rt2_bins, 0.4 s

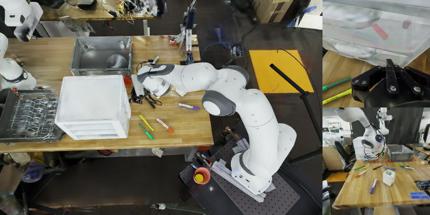R 697 266 95, 28 68 -68, 93 -38 0, 0. Camera 114 499 1229, 34 -28 -90, -62 -78 1

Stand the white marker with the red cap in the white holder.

0 99 103 135 128 119 184 255
